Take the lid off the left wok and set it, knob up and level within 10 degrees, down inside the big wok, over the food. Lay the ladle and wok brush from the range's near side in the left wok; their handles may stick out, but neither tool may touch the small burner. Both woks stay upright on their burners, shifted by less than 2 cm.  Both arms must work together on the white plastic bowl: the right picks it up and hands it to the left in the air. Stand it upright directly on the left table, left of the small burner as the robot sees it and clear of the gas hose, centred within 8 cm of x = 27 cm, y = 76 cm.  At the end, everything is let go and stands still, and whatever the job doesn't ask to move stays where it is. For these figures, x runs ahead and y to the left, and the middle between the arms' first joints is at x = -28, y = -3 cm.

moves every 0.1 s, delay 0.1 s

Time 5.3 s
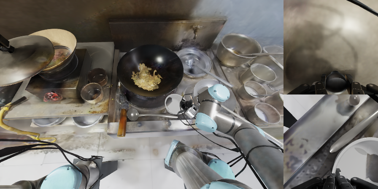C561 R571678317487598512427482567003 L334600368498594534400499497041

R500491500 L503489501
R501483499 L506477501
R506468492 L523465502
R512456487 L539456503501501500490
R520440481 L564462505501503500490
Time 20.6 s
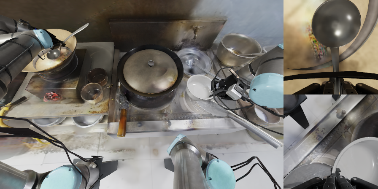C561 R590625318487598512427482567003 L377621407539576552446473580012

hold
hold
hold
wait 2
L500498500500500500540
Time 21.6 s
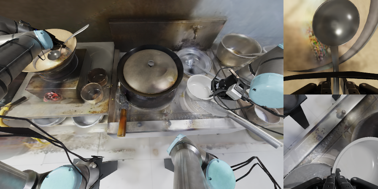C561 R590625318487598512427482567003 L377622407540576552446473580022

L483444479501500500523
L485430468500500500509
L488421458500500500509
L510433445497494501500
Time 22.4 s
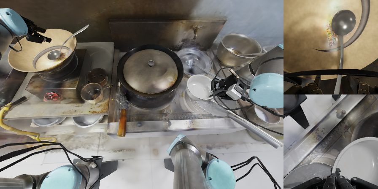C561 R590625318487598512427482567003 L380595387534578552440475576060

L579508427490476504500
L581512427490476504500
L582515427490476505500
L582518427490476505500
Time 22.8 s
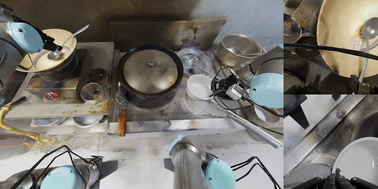C561 R590625318487598512427482567003 L399596370522584550427480565060

L581521427489476505500
L581524428489475505500
L580527429489475505500
L580531430490475505500
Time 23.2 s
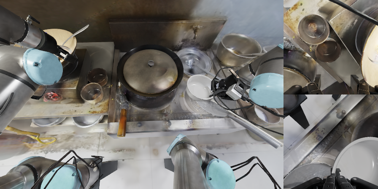C561 R590625318487598512427482567003 L420600353509589545416482551060

L580533431490476505500
L579536432490476505500
L579539433490476505500
L579540434490476505500
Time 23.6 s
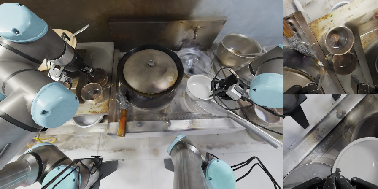C561 R590625318487598512427482567003 L440608336497593537407484534060

L579541434490476505500
L578543434490476505500
L578544434490476505500
L572554438490477505500
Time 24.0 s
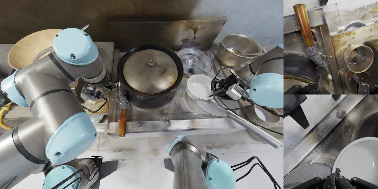C561 R590625318487598512427482567003 L460617321488596527403483517060

L566563442490478505500
L548572456493483504500
L533579468495489503500
L516577482497493502500
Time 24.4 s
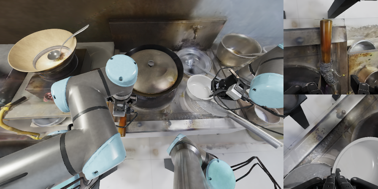C561 R590625318487598512427482567003 L476631308480597516402480501060

L504574492499497501500
L497563499
L493554502
L494538502
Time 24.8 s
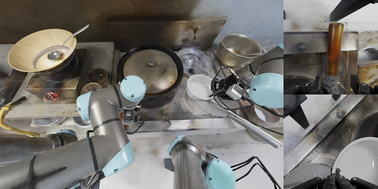C561 R590625318487598512427482567003 L479648305479597514402479497060

L495524502
L497514501
L498508501
L498505500
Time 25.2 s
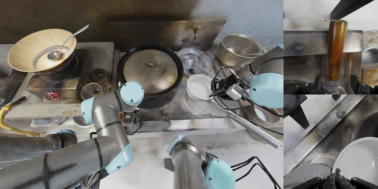C561 R590625318487598512427482567003 L478655305479597514402479497060

L498503500
L499502500
hold
hold
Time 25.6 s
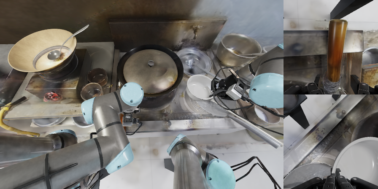C561 R590625318487598512427482567003 L477656305479597514402479497060

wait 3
L498510501
L495521503
L492536504
L489547506
L488551506
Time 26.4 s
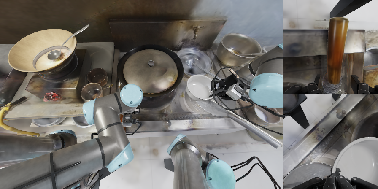C561 R590625318487598512427482567003 L476661306479597514402479497060

L488550506
L489543505
L491536504
L494525503
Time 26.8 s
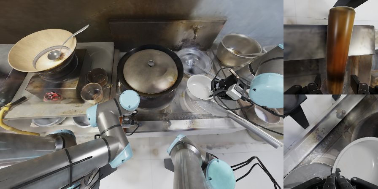C561 R590625318487598512427482567003 L474672307479597514402479497060

L496516502
L498509501
L499504501
L499502500
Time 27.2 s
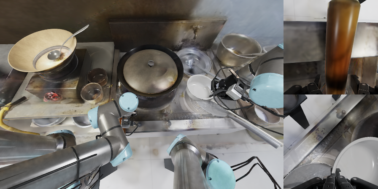C561 R590625318487598512427482567003 L473677308479597514402479497060

hold
hold
hold
hold
L500500500500500500460
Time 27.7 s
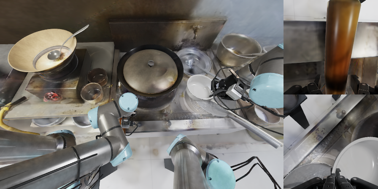C561 R590625318487598512427482567003 L472678308479597514402479497060

L500500500500500500460
L500501500500500500460
hold
L500501500500500500460
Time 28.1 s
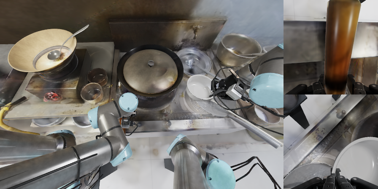C561 R590625318487598512427482567003 L472678308479597514402479497044

L500501500500500500460
L500501500500500500460
L500501500500500500460
L500489499
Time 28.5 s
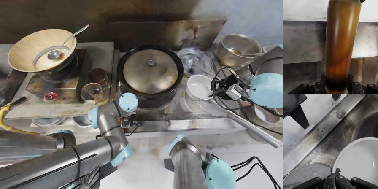C561 R590625318487598512427482567003 L472678308479597514402479497042

L499476497
L496454495
L494436493
L487418490
L481406488
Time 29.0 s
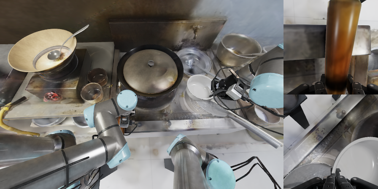C561 R590625318487598512427482567003 L471669307478597514402479497042

R488500502500497500497 L475397488
R475500503500495500497 L471393489
R454499505500490500497 L465392496
R437499506500485500497 L460392503499499499490
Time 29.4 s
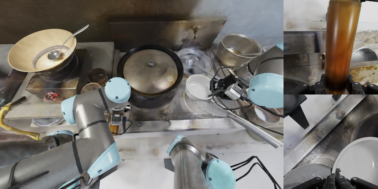C561 R587625318487598512426482565003 L466645304478597514402479497042

R419499508500481500497 L454397517497491498490
R406498509500477500497 L449402528495484496490
R397498510500475500497 L445411541494478495490
R391497510500474500497 L442419552493474494490
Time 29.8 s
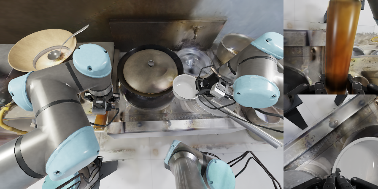C561 R569625320485598509417482554003 L456620307479597510402480492042

R388498510500473500497 L440425560492471494490
R387498509500473500497 L438429565492470493490
R386498509500473500497 L437432568491470493490
R386498509500473500497 L437433569491470493490
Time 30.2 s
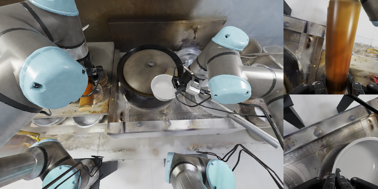C561 R543625322483598506408482534003 L442602321483598500406483470042

R386498509500473500497 L436435570491470493490
R386498510500473500497 L436436571491469493490
R386498510500473500497 L431447573492469493490
R385498510500473500497 L427457574492469493490
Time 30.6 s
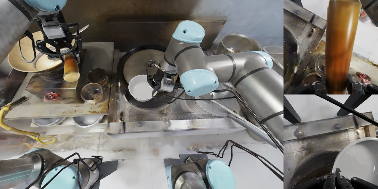C561 R516624324482598502402482512003 L426585337490599489415485449042

R386498510500473500497 L422481573492469493490
R386499510500473500497 L419501571491469493490
R392499509500474500497 L419525566491469493490
R398499508500475500497 L419543561491470493490
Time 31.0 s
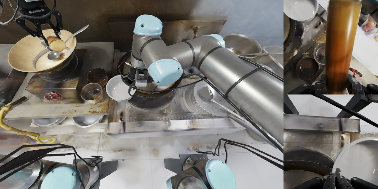C561 R489623327482598498402482490003 L408579355500598480431486430042

R410499507500478500497 L428560553492472494490
R420500506500481500497 L436571545493475495490
R433500505500484500497 L452576533495482496490
R444500504500487500497 L466578524497488498490
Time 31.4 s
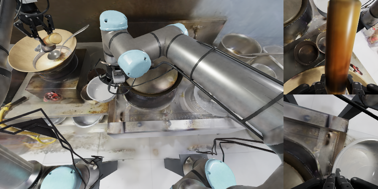C561 R467623328483598495406482472003 L391591368510596475448483416042

R461500503500491500497 L480573514498493498490
R475500502500494500497 L489566508499496499490
R487500501500497500497 L495554504
R493501500 L498543502
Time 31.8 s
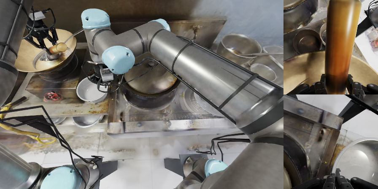C561 R456623329484598493408482464003 L384608372514595474454483413042

R497501500 L499528501
L500517500
L500508500
L500504500
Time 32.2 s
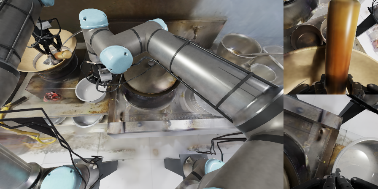C561 R455623329484598493409482463003 L384617372514595473455482413042

hold
hold
hold
L500500500500500500518
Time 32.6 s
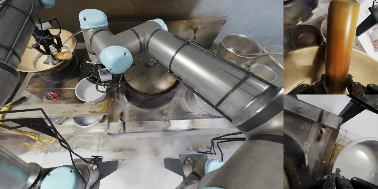C561 R455623329484598493409482463003 L384617372514595474455483412042

L500500500500500500518
L498488504500500500518
L497477507500500500518
L493456513500500500516
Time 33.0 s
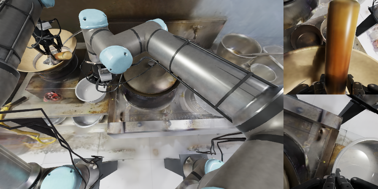C561 R455623329484598493409482463003 L384616372514595474455483412051

L491440518
L496425508501502500500
L502414498503503500500
L518430469507509499500
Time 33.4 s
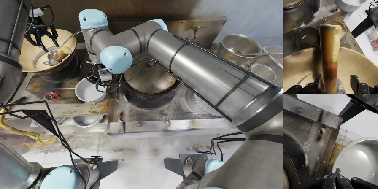C561 R455623329484598493409482463003 L382603375514595474455483413060

L533448445511514499500
L545467425515519498500
L552482412517521498500
L555492406518523497500
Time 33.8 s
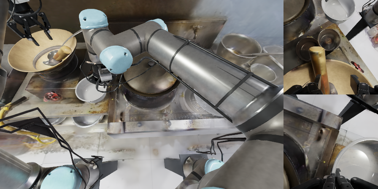C561 R455623329484598493409482463003 L389589365512597480446490416060

L557497402519523497500
L558500401519523497500
L558501401520523497500
L558509403520524497500
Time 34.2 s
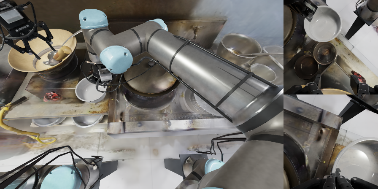C561 R455623329484598493409482463003 L401587345512599491433501426060

L558517406520524497500
L552540423515518498500
L546561441510513499500
L535574464506507499500
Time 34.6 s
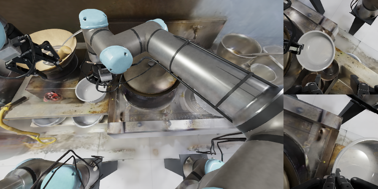C561 R455623329484598493409482463003 L417591320514599506419515443060

L526580481503504500500
L519575493
L514569499
L511556502
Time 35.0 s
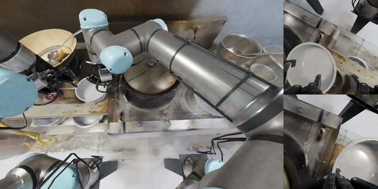C561 R455623329484598493409482463003 L424609314514599509417517448060

L508546503
L505531502
L503519502
L502511501
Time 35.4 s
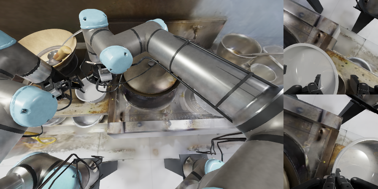C561 R455623329484598493409482463003 L426620314514599509416517448060

L501505501
L501503500
L501501500
hold
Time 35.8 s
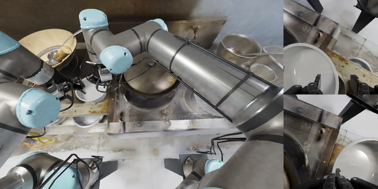C561 R455623329484598493409482463003 L426622314514599509416517448060

hold
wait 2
L500500500500500500460
L500501500500500500460
L500501501500500500460
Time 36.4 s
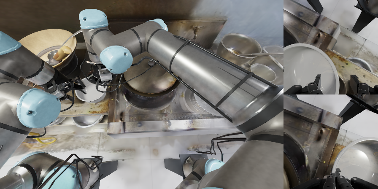C561 R455623329484598493409482463003 L426622314514599509416517448060

hold
L500501500500500500460
L500501500500500500469
L500501500500500500481
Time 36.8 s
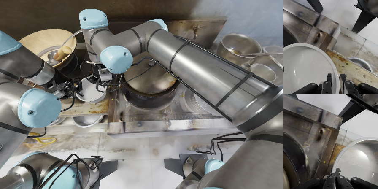C561 R455623329484598493409482463003 L426622314514599509416517448019

L500501500500500500480
L500501500500500500491
hold
hold
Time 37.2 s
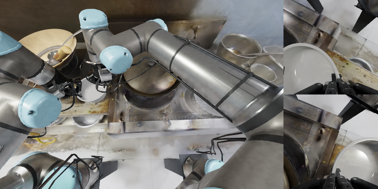C561 R455623329484598493409482463003 L427622314514599509416517448004

R500499500500500500540
R500498500500500500540
R502488501500500500540
R504478502500500500540
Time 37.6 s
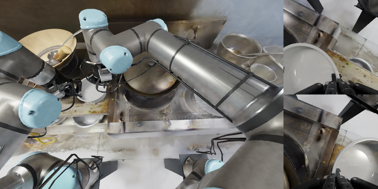C561 R455623329484598493409482463006 L426623314514599509416517448003

R507459503500500500535
R510443503500500500520
R527435501 L488499498500498500497
R544432498 L477499496500496500497
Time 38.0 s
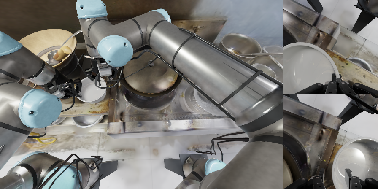C561 R456615330484598493409483463043 L426623314514599509416517448003

R564445494 L456499492500493500497
R579458490 L440499488500491499497
R584472487 L421499484500488499497
R585482486 L408499482500486499497
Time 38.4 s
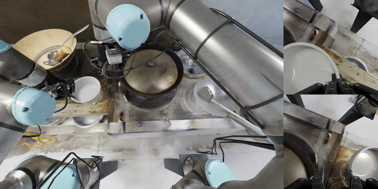C561 R470601329484598493409483463045 L417623313514599510419517444003

R577488486 L399499480501485500497
R570491487 L394498479501484500497
R558493489 L392499478501484500497
R549494491 L391499478500483500497
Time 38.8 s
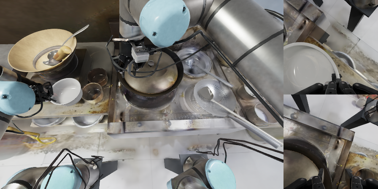C561 R489597327484598493409483463045 L394623308513599511427517434003

R533496493 L389499481500483500497
R521498495 L388499484500483500497
R511499497 L387499491500483500497
R505500498 L387499498501483500497
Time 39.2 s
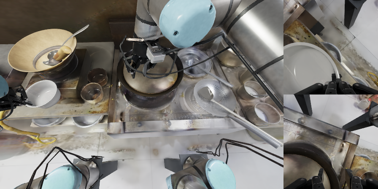C561 R499596325484598493409483463045 L368623303511599513437517424003

R502500499 L387500508501483500497
L388501516501483500497
L390502527501484500497
L392502535500484500497
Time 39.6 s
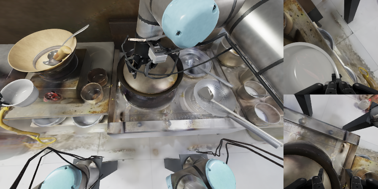C561 R500596325484598493409483463045 L341623304509599514448517416003

L395503543500484501497
L398504549500483501497
L408512559500484501497
L418521568500486500497
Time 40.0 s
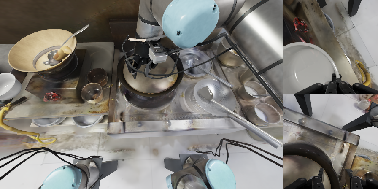C561 R500596325484598493409482463045 L316624313507599515460517410003

L442535577500490500497
L464547583500494500497
L483560578500496500497
L496570571
